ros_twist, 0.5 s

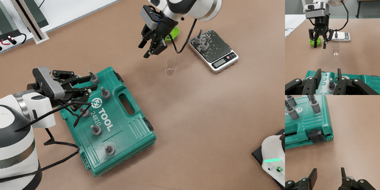R 586 -276 125, 5 59 -81, 98 -18 -7, 52. L 495 -24 241, 6 -88 -47, -100 -7 0, 37. Camera 152 15 810, 36 -24 -90, -53 -85 1

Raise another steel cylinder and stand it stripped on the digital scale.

right_twist: {linear: {x: -0.161, y: 0.285, z: 0.061}, angular: {x: 0.60, y: -0.15, z: 0.37}}
right_gripper: {position: 0.052}
left_twist: {linear: {x: 0.000, y: 0.000, z: 0.000}, angular: {x: 0.00, y: 0.00, z: 0.00}}
left_gripper: {position: 0.036}
